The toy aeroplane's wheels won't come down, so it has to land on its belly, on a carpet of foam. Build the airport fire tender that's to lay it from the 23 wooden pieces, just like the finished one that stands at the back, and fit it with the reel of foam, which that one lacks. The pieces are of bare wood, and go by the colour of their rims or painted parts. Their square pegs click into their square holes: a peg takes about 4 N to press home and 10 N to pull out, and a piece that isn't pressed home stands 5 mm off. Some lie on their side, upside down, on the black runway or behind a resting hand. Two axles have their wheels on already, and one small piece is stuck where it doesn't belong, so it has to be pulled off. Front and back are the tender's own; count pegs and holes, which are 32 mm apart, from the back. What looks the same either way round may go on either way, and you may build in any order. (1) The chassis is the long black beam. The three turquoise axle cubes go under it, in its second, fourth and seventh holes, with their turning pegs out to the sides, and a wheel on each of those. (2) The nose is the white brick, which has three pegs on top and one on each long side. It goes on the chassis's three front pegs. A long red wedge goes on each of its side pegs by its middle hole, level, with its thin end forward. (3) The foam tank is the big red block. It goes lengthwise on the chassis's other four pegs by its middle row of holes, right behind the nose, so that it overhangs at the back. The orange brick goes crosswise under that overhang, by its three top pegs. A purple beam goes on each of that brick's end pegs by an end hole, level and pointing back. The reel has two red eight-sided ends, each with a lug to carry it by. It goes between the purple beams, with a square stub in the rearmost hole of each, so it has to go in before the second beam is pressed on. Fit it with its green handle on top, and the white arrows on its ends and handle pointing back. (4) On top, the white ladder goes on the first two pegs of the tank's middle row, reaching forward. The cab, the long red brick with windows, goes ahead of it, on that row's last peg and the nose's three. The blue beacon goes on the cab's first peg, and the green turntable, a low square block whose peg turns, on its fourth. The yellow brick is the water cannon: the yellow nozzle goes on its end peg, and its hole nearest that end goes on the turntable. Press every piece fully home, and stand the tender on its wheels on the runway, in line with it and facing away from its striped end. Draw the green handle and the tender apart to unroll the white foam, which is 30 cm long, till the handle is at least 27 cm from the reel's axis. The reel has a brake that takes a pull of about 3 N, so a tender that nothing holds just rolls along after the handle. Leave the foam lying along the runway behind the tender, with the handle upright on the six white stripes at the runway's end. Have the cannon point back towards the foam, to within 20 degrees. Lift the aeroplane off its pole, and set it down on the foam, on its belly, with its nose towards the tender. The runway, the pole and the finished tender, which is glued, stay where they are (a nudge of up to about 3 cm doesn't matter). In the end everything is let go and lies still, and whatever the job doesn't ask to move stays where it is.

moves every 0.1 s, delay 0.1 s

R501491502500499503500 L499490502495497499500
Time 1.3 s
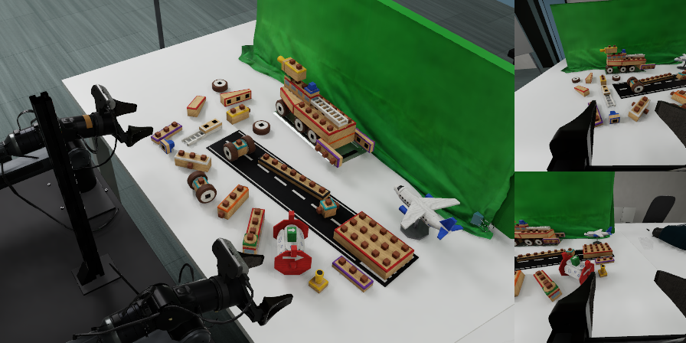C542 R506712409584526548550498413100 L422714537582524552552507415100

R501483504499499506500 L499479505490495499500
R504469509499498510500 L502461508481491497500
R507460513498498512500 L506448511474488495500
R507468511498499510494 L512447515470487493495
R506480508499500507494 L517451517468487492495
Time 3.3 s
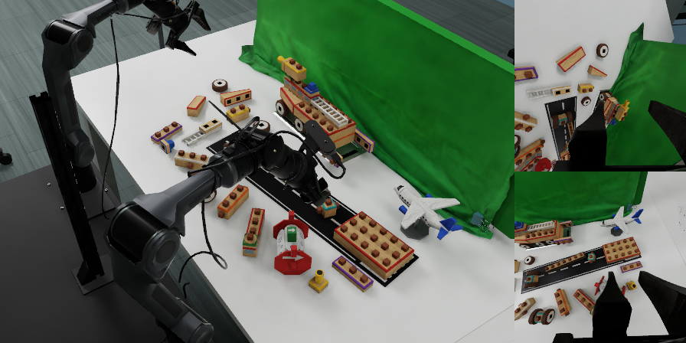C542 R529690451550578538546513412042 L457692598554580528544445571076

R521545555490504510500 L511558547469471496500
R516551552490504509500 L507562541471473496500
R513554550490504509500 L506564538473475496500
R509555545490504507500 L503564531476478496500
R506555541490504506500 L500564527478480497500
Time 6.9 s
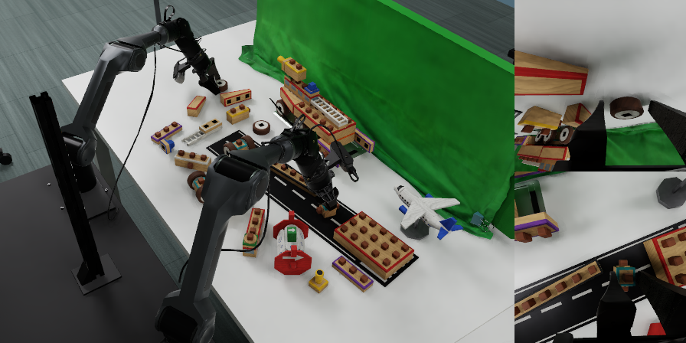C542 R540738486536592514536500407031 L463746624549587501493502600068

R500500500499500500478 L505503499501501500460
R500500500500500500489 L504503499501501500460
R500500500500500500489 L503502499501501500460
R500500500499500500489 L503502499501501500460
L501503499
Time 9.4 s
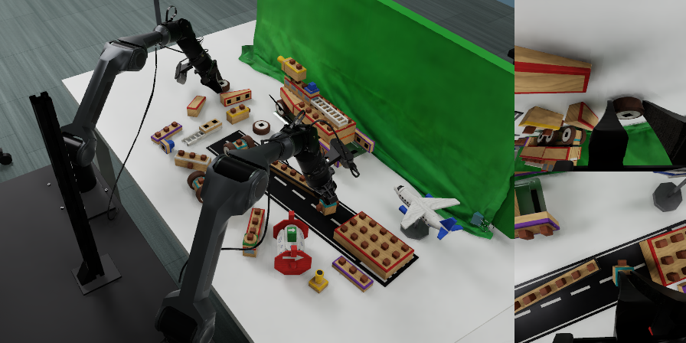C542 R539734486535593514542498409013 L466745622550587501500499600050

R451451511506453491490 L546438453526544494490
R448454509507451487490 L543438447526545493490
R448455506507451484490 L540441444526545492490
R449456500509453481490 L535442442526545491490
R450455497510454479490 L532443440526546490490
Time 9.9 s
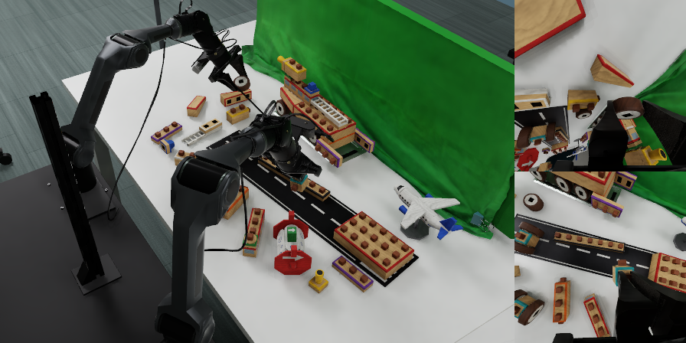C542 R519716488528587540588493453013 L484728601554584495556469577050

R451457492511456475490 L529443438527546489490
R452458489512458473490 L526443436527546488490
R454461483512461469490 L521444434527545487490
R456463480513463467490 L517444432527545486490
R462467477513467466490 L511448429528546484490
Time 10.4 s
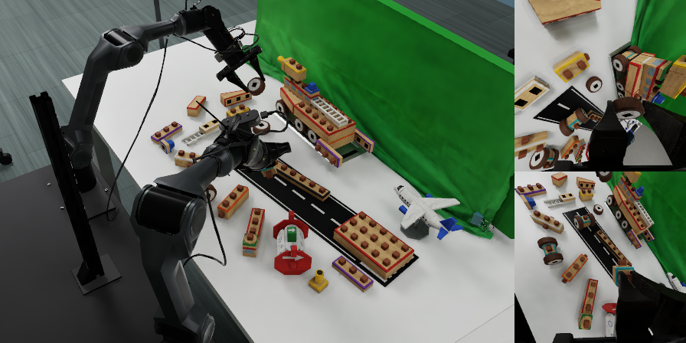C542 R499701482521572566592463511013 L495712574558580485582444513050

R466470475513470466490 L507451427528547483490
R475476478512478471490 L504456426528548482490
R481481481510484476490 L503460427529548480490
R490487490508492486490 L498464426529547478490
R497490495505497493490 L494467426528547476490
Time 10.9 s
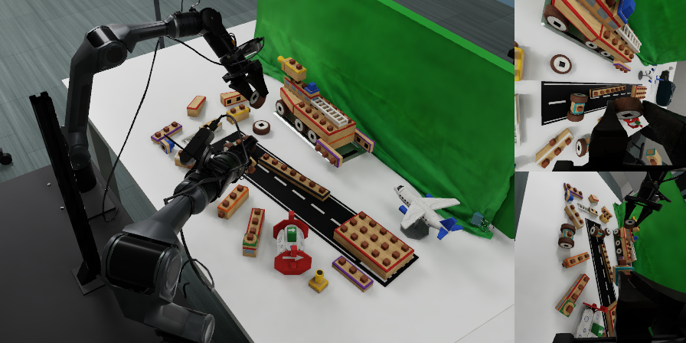C542 R487693473518555581561429535013 L497702542556577471553439441050

R500492499504500498490 L489469428528547474490
R501493499504501499490 L485470429528547473490
R501493499504501499490 L480472431527546471490
R501493499504501500490 L476473433526546470490
R501495499503501500490 L472475436525545469490
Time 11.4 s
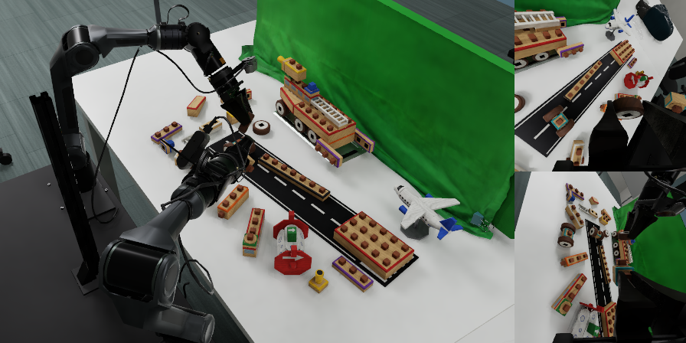C542 R486692472519553583557426534013 L490697510553574458481462410050

R500497500 L469477438524545468490
L477480445520538471490
L485483451516530474490
L498485468509516482490
L505485483505507489490
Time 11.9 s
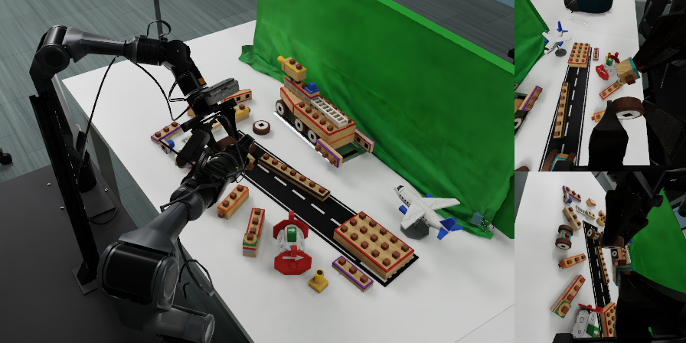C542 R486691472519551584558425532013 L479697484548570447424503435050

L507483495501501493490
L507483499500499494490
L507483502500498494490
L507483502500498495490
L506483501500499495490
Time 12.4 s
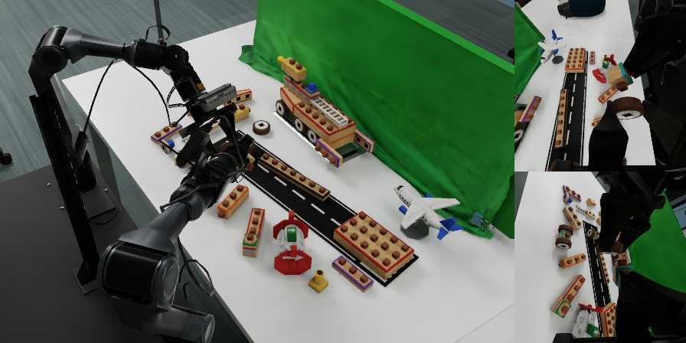C542 R486691472519551584558425532013 L479696483549570447424505436050

L505483501500499495490
L504486501500499496490
L503489501500499497490
L501492500
L500495500
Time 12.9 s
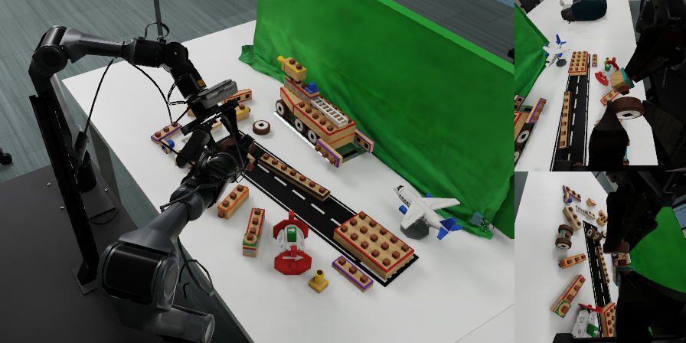C542 R486691472519551584558425532013 L481694483551568448424508435050

L500497500
hold
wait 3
L501496498497499499490
L503492495495498498490
L504494494496498499490
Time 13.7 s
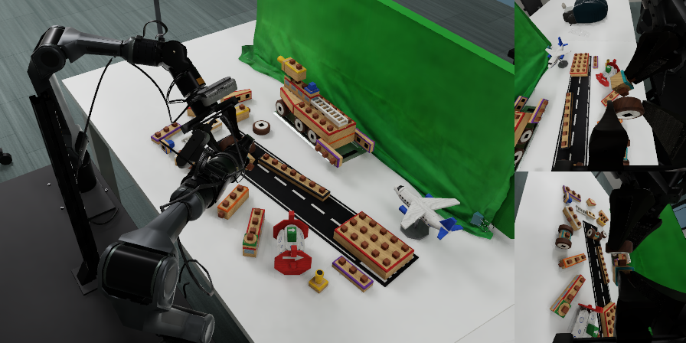C542 R486691472519551584558425532013 L481692483553567448425508435050

L505498493
L504500494
L504502496500500500490
L503504498
L503504499
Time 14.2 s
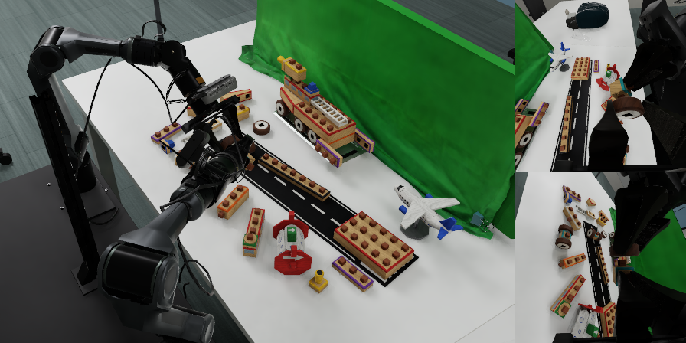C542 R486691472519551584558425532013 L482690481555565447426508434050

L502505500
L502505500
L502505500
L502505500
L501504500
hold
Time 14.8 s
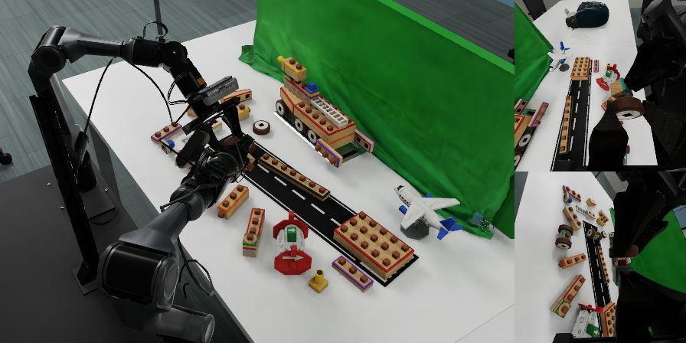C542 R486691472519551584558425532013 L483691481554565447426508434050

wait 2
L501501498
L502501497
L502501497
L503500498
L503500498
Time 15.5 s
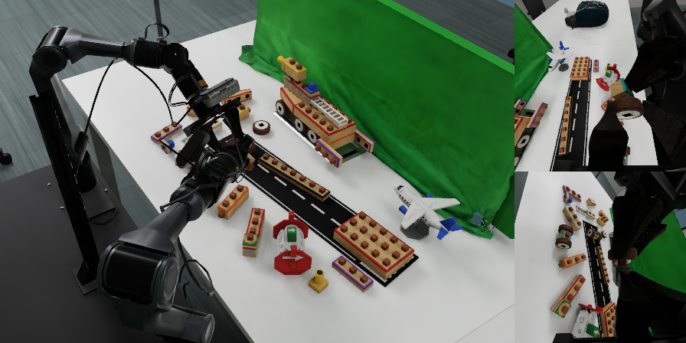C542 R486691472519551584558425532013 L483691480554565447425508434050

L502500498
hold
hold
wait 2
R499499501 L502500497
R498497501501499500490 L503501494
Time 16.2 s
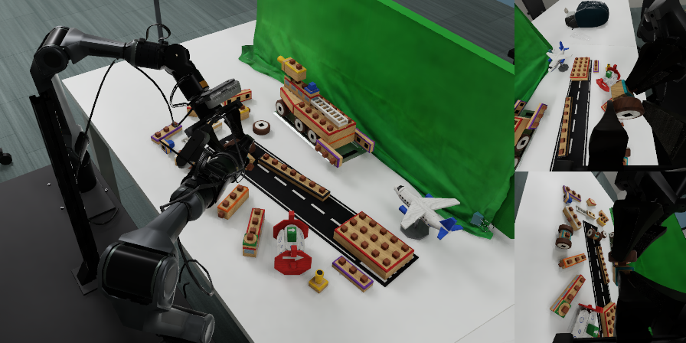C542 R486691472519551584558425532013 L484691479554565447426508434050

R497496502 L504500493499500500490
R495494504502499500490 L505500491
R494493504503499501490 L504500490
R492491505503498501490 L504500490498501500490
R492489506504497500490 L503499490
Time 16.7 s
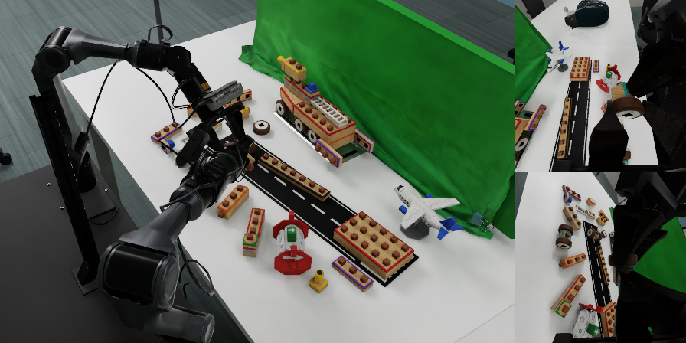C542 R486691472519551584558425532013 L485692478554566448426508434050

R491489507504497500490 L503498489497501499490
R490489507504497500490 L503499489497501499490
R490489507504497500490 L503499489
R490489507504497500490 L503499489497501500490
R490489507504497500490 L503499489497501500490
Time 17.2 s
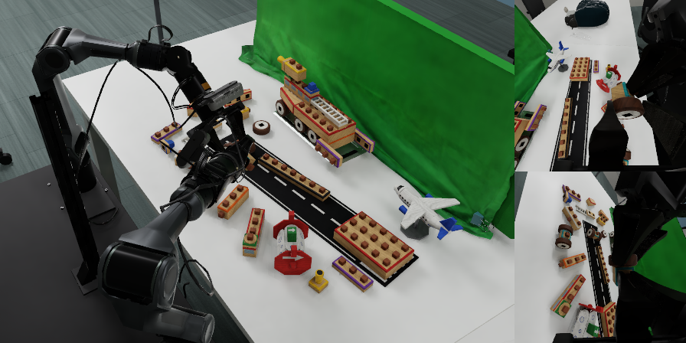C542 R486691472520551584558425532013 L485692478554566448426508434050

R490489507504497500490 L503499489497501500490
R490489507504497500490 L503499489497501499490
R490489507504497500490 L503499489497501499490
R490489507504497500490 L503499490
R490489507504497500490 L503499490497501500490
R490489507504497500490 L503499489497500500490
R490489507504497500490 L503499489497500500490
R490489507504497500490 L503499489497501500490
R490489507504497500490 L503499489497501500490
R490489507504497500490 L503499489497501500490
R490489507504497500490 L503499489497501500490
R490489507504497500490 L503499489497501500490
R492491505503498500490 L502499492
R494493504502498500490 L501499494498500500490
R496495503 L500499495
R497497501501499500490 L500499497499500500490
R499498500 L499500499
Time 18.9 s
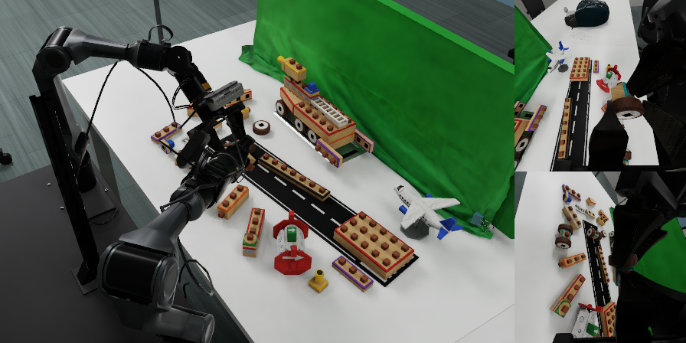C542 R486691472520551584558425532013 L485692478554566448426508434050

R500499499 L499500500
hold
hold
L499500500500500500523
L499500500500500500523
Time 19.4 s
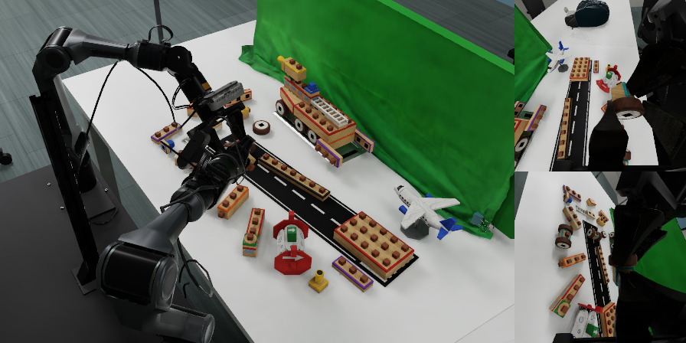C542 R486691472519550584558425532013 L485692478554566447426508434054

L499500500500500500518
hold
hold
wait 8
L494492506
L489485511
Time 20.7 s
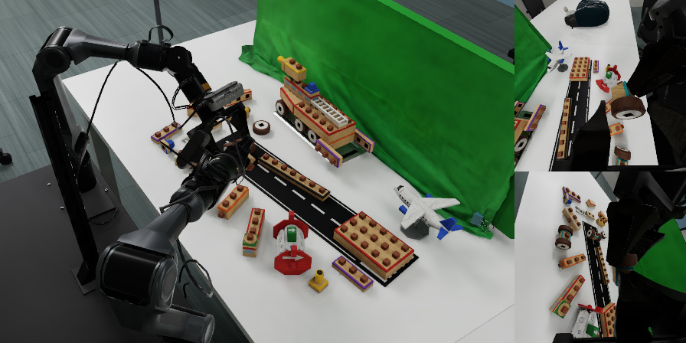C542 R486691472519550585558425532013 L485692478554566447426508434072

R510499497500504500490 L489486525500496504500
R519497494500507500490 L493491538500492508500
R532494489501511499490 L508508549500484514500
R541492485502514499490 L521522555501479518500
R538490484503514499490 L528534560501474521500
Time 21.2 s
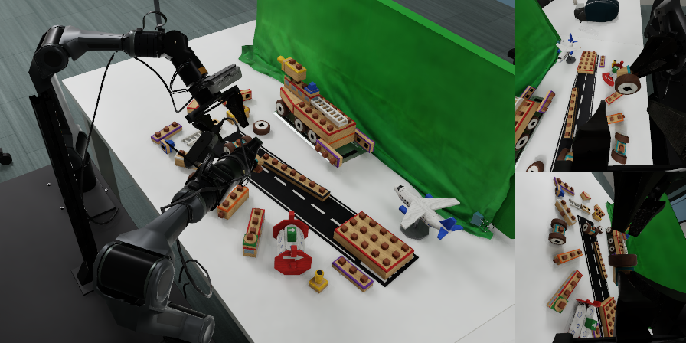C542 R495691469527550582561425525013 L486690492555571455436501423072

R533490485503512499490 L528542563501473522500
R520492491503507499490 L523543565501472521500
R511494496502503499490 L520541565501471519500
R504496499 L516540567501470518500
R502497499 L514540568501470517500
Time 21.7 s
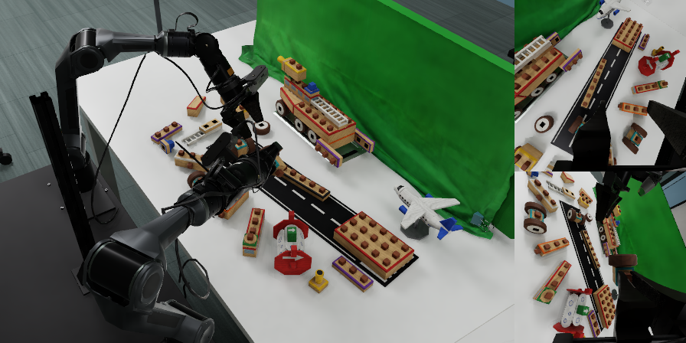C542 R502689465535548580562424518013 L495705515548584475469490406072

R502497499 L510540569502470516500
R502497499 L506541570502470515500
R502498500 L501540571502469514500
R501498500 L498540571503469513500
L495538569503470512500
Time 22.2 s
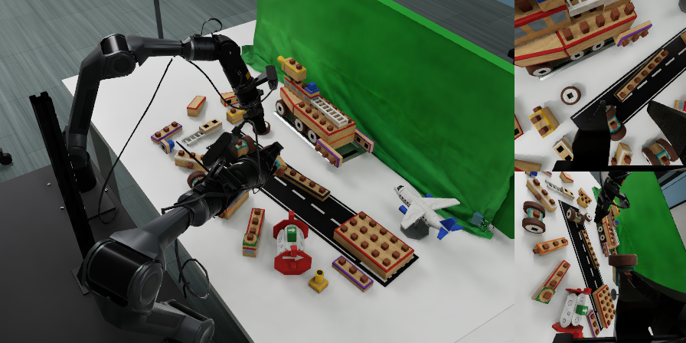C542 R503689465536547581562424517013 L499722543537593495513490401072

L492536566504471511500
L491529554503476509500
L491523544503480507500
L493513527502488505500
L495506515502494503500
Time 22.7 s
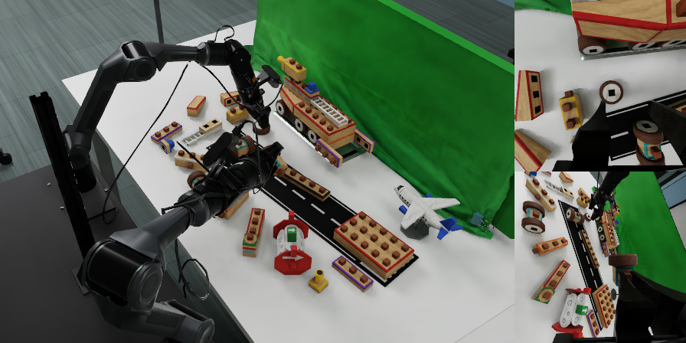C542 R503688465536547581562424517013 L497735564525596509546497411072

L496502508501498502500
L497501506
L497501505
L497501505
L497501505
L498501504
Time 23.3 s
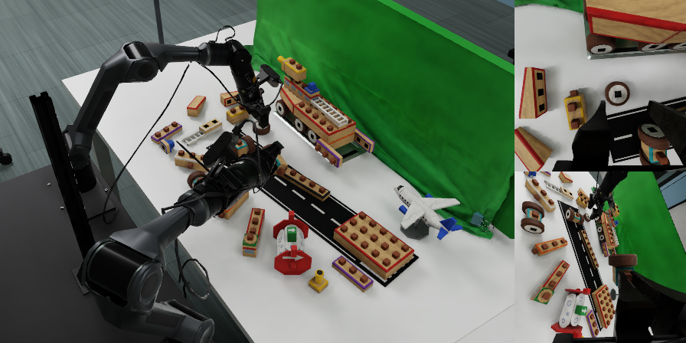C542 R503688465536547581562423517013 L497735566524597511548498412072

L499501502
hold
hold
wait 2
L502508501500499501500
L504514503
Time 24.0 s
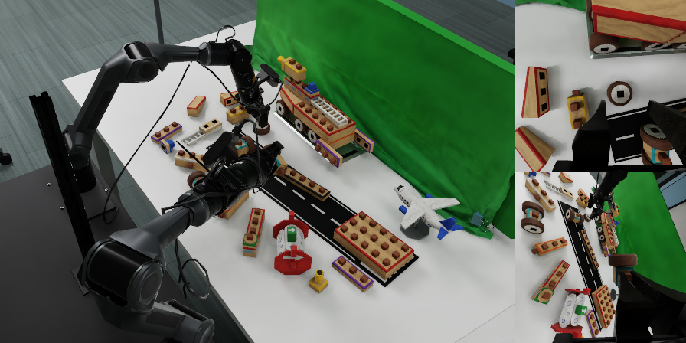C542 R503688465536547581562423517013 L496736567523597511549499413072

L505517504
L506516503
L507512503
L507509503502500497500
L507507503502500497500
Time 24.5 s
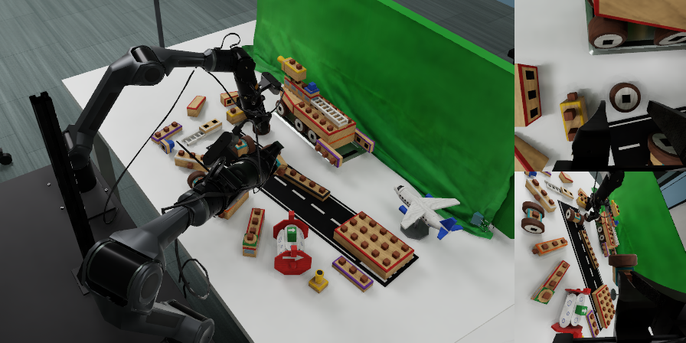C542 R503688465536547581562424517013 L497742568520598510550499413072

L506507502502500497500
L505510501
L504511500
L502509499
L502506499
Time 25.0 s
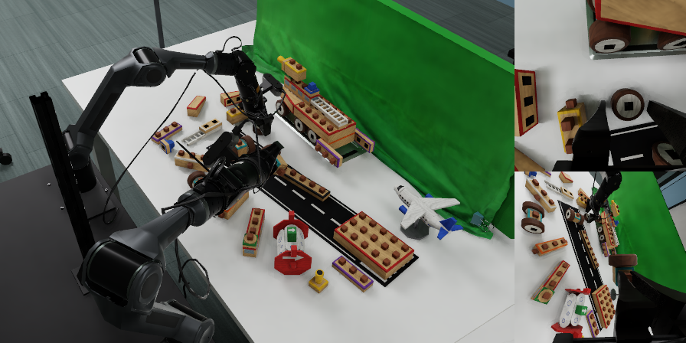C542 R503688465536547581562424517013 L498745569522597512550500413072

L502503499500501499460
L501503499500501499460
L501502499500501499460
L502502499500501499460
L502502499500501500460
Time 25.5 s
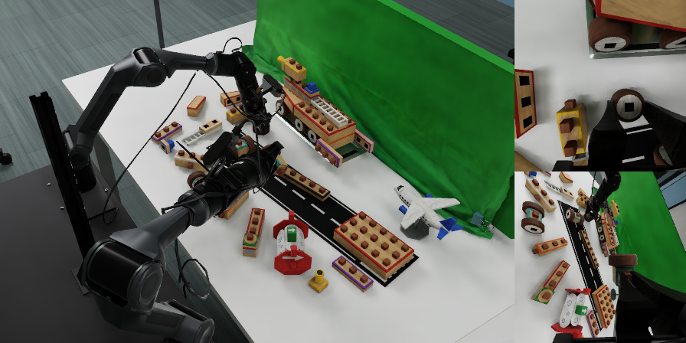C542 R503688465536547581562424517013 L498745569522597512550500413051

L501502499500501500460
hold
hold
hold
hold
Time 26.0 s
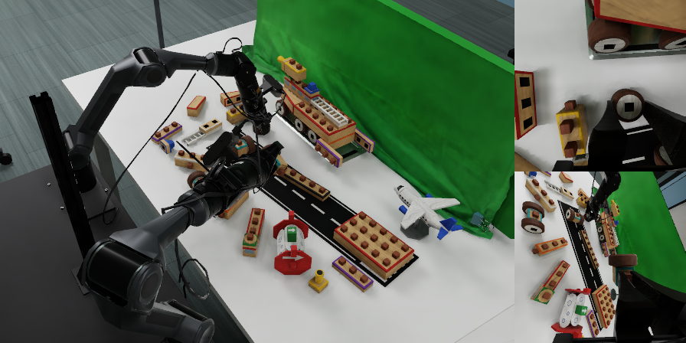C542 R503688465536547581562424517013 L499745569522597512549500413051

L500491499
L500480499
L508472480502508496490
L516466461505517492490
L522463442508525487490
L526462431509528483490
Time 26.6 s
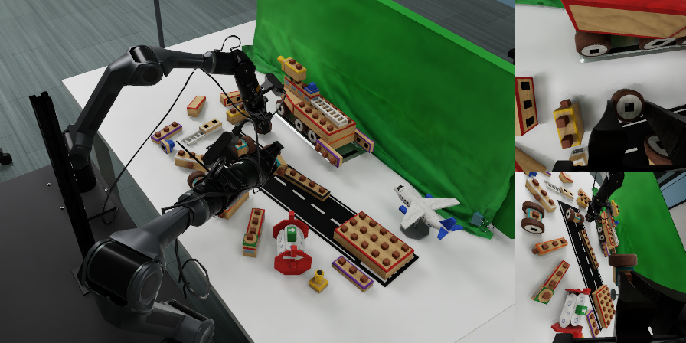C542 R503688465536547581562424517013 L501740563526596512540501408051

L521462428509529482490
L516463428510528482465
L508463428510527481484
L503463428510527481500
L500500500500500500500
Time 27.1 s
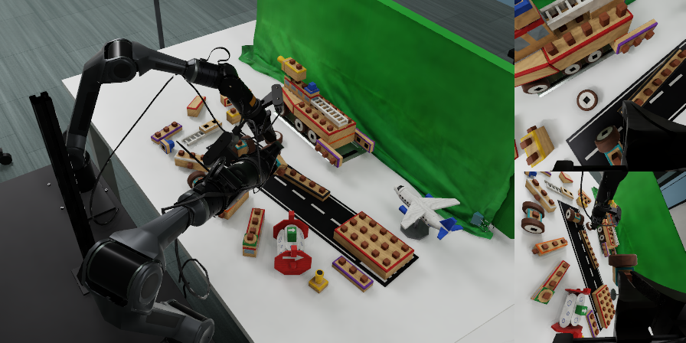C542 R503688465536547581562424517013 L507728531554584507497510401000

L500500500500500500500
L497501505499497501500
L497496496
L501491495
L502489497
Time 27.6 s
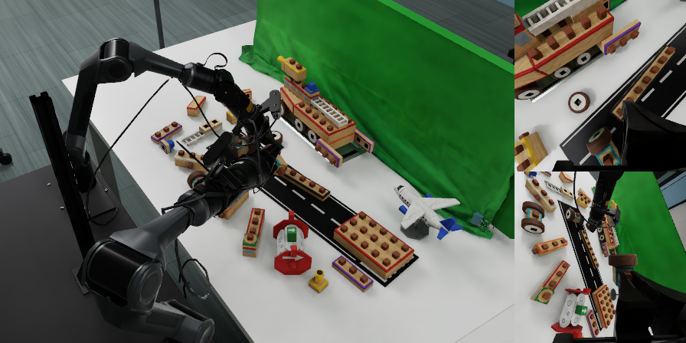C542 R503688465536547581562424517013 L507731531552585507498509400000

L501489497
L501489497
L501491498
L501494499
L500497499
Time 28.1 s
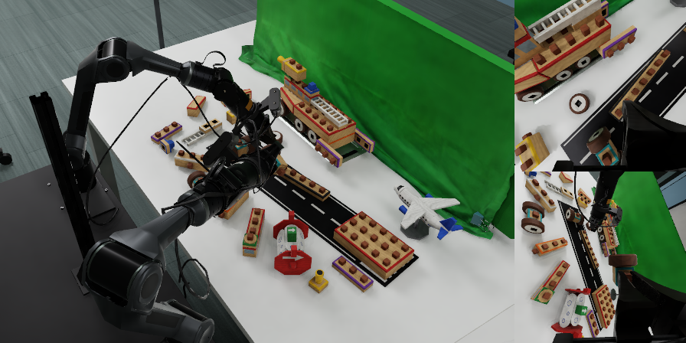C542 R503688465536547581562424517013 L507729530554584507498510401000

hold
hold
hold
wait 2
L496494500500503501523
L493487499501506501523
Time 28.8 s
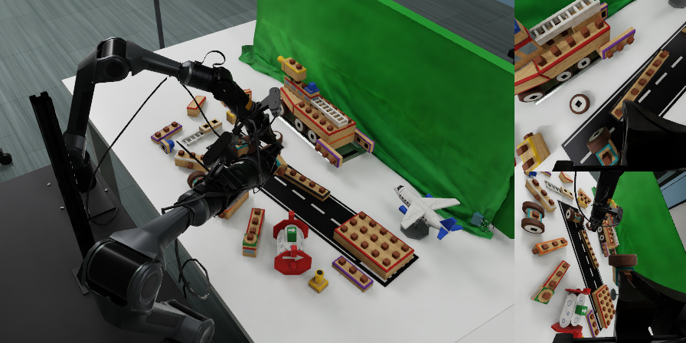C542 R503688465536547581562424517013 L507728530554584507497510401004

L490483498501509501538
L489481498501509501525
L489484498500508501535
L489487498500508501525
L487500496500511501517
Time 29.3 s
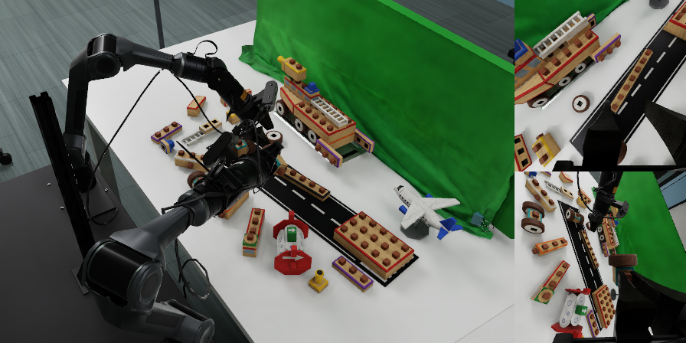C542 R503688465536547581562424517013 L503720528554584502483513402069

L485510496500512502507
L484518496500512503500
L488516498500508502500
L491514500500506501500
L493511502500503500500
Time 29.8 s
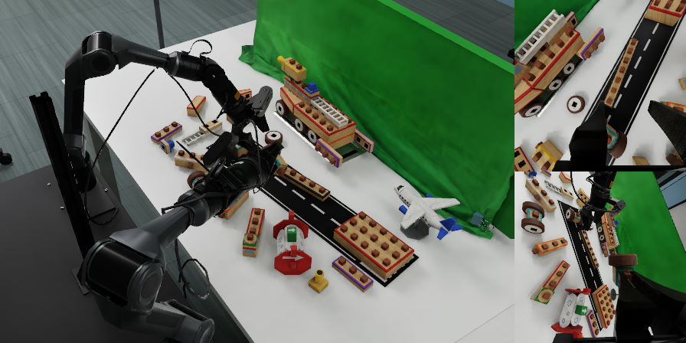C542 R503688465536547581562424517013 L499724525552586494468513406075

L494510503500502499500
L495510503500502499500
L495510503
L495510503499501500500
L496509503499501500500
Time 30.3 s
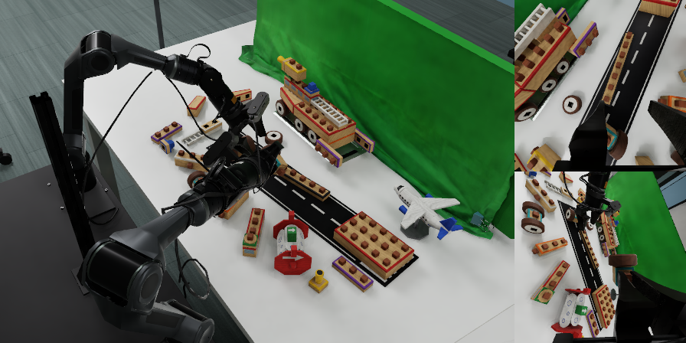C542 R503688465536547581562424517013 L496727525551585492463514408075

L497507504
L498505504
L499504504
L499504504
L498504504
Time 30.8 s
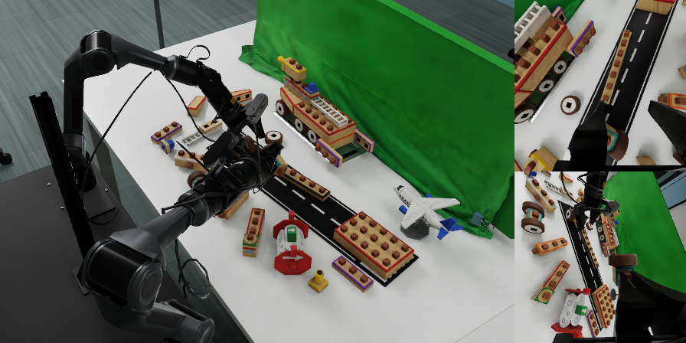C542 R503688465536547581562424517013 L496728525551585491461514409075

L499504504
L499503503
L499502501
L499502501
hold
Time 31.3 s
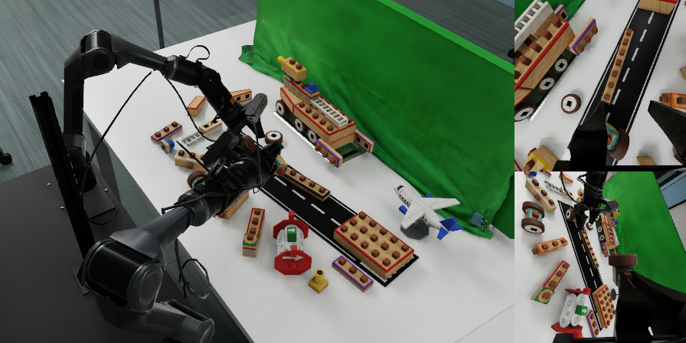C542 R503688465536547581562424517013 L495729525552585491462513408075

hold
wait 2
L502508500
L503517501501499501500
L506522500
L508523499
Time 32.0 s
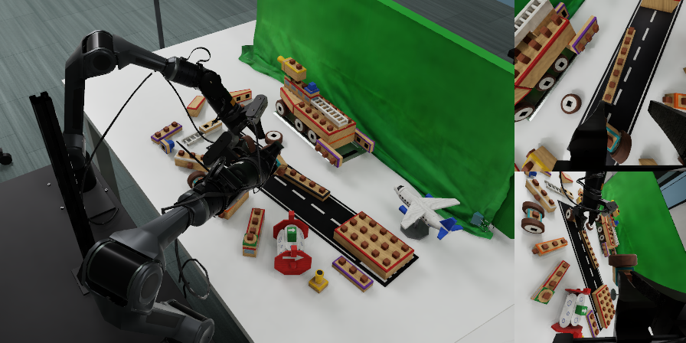C542 R503688465536547581562424517013 L496731526552585492463514408075

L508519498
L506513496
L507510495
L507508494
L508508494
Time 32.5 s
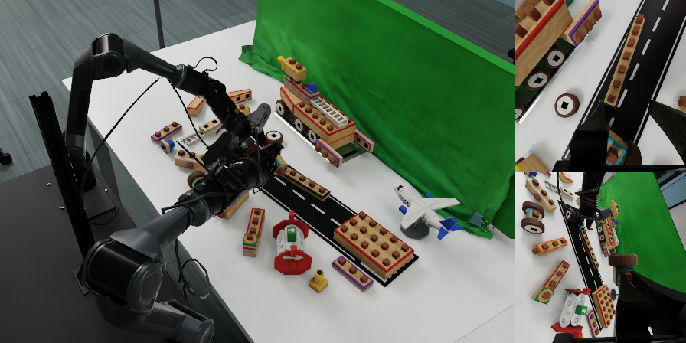C542 R503688465536547581562424517013 L498738527551586493464513408075

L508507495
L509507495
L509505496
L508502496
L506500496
